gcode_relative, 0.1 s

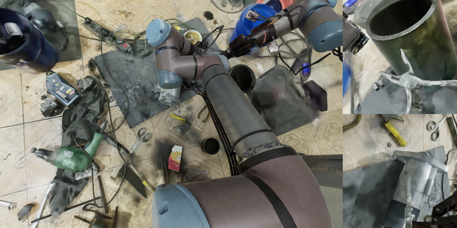R 530 -3 267, -1 71 -71, 0 71 71, 36. L 555 74 203, 0 -70 -71, -68 52 -51, 10. Camera 246 367 781, 17 -16 -97, -25 -96 11

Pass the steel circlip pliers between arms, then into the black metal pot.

T1 G91 G1 X-2.7 Y8.3 Z-8.2 A0.0 B0.0 C0.0 S35.7
T2 G91 G1 X0.0 Y0.0 Z0.0 A0.0 B0.0 C0.0 S0.1
